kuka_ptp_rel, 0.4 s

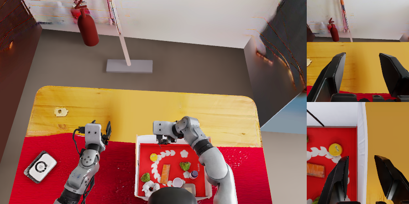R joints -98 -17 82 60 44 14 64, 356 37 95, -2 55 -83, 100 3 -1, 36. L joints -17 73 5 -19 -81 29 21, 364 251 199, 94 -5 -33, -5 -100 0, 48. Camera 40 56 1070, 43 2 -90, 5 -100 1

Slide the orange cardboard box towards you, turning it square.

R: PTP_REL {A1 -5.86, A2 -19.19, A3 -1.16, A4 -23.65, A5 3.79, A6 9.65, A7 1.19}
R: GRIP(48.6)
L: GRIP(48.6)
